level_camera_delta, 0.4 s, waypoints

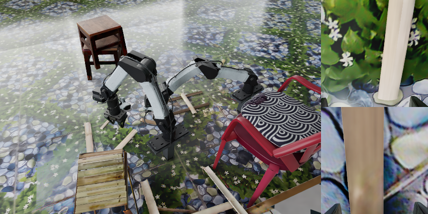R -14 1021 942, -12 99 7, 29 -3 96, 53. L -238 928 832, 2 100 -2, 88 -3 -48, 57. Camera 1049, -1 70 72, 100 1 0

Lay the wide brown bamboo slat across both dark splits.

R487517499498502507495 L523550471500509500501
